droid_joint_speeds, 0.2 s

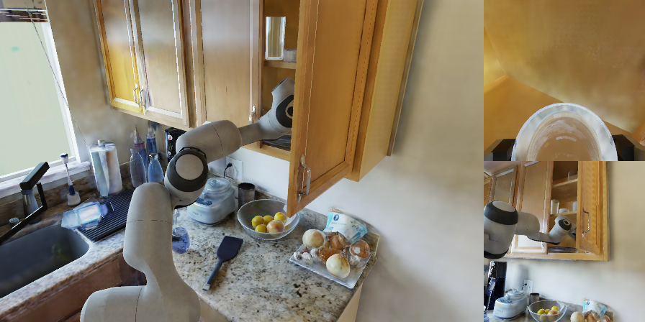R joints -137 -47 103 -64 11 122 91, 766 -99 582, 42 -67 -62, -85 -53 1, 71. Camera -247 -493 938, 70 59 -40, 64 -77 0

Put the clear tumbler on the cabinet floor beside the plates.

[0.03, 0.01, 0.00, -0.06, -0.01, 0.06, -0.01, 0.00]
